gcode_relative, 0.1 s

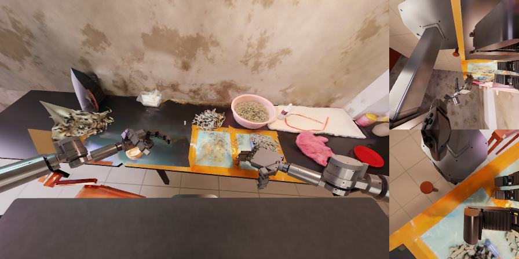R 289 -289 53, -30 1 -95, -92 -25 29, 124, tips -60 -28 152, -101 -168 146, -79 -191 142, -6 -90 64. L 382 188 141, -63 -78 -6, 59 -42 -68, 128, tips -61 47 147, -94 191 127, -73 217 120, -11 105 33. Base. Camera 60 0 704, 61 0 -79, 0 -100 0

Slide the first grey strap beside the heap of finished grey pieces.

T1 G91 G1 X-0.4 Y-1.3 Z-0.7
T2 G91 G1 X0.0 Y0.0 Z0.0 A0.0 B0.0 C0.0 S128.0
